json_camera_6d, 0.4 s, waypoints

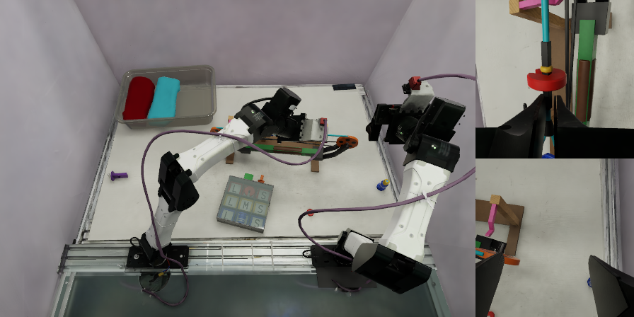R 417 -90 764, 0 -49 87, 100 -1 -1, 82. L 190 -82 865, 73 9 68, -11 99 -2, 8. Camera 944, -2 -50 -86
{"right": {"position": [0.417, -0.090, 0.764], "rotation": [-0.016, -0.872, -0.489, 1.000, -0.015, -0.006], "gripper": 0.082}, "left": {"position": [0.190, -0.082, 0.865], "rotation": [0.676, 0.061, -0.735, -0.110, 0.994, -0.019], "gripper": 0.008}}

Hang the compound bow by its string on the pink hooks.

{"right": {"position": [0.416, -0.090, 0.764], "rotation": [-0.018, -0.872, -0.490, 1.000, -0.016, -0.008], "gripper": 0.082}, "left": {"position": [0.192, -0.060, 0.907], "rotation": [0.745, 0.086, -0.661, -0.164, 0.985, -0.056], "gripper": 0.000}}
